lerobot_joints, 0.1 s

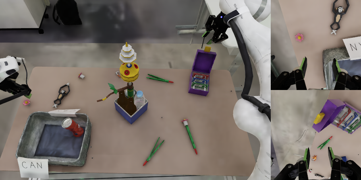R joints 3 33 -10 -59 22 94 67, 733 -381 256, 7 28 -96, -94 -30 -15, 46. L joints -3 -14 15 -131 -2 120 28, 477 493 179, 7 -9 -99, -24 -97 7, 61. Camera 28 -5 952, 51 -2 -86, -2 -100 0
{"right_j1.pos": 2.7, "right_j2.pos": 33.1, "right_j3.pos": -9.5, "right_j4.pos": -59.0, "right_j5.pos": 21.6, "right_j6.pos": 94.0, "right_j7.pos": 67.2, "right_grip.pos": 52, "left_j1.pos": -3.5, "left_j2.pos": -14.3, "left_j3.pos": 15.4, "left_j4.pos": -130.9, "left_j5.pos": -1.7, "left_j6.pos": 119.8, "left_j7.pos": 28.3, "left_grip.pos": 70}

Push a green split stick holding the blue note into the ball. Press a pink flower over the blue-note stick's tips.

{"right_j1.pos": 3.0, "right_j2.pos": 32.8, "right_j3.pos": -9.0, "right_j4.pos": -59.0, "right_j5.pos": 21.0, "right_j6.pos": 93.8, "right_j7.pos": 63.7, "right_grip.pos": 52, "left_j1.pos": -2.9, "left_j2.pos": -9.9, "left_j3.pos": 15.8, "left_j4.pos": -129.7, "left_j5.pos": -0.9, "left_j6.pos": 122.4, "left_j7.pos": 27.6, "left_grip.pos": 69}
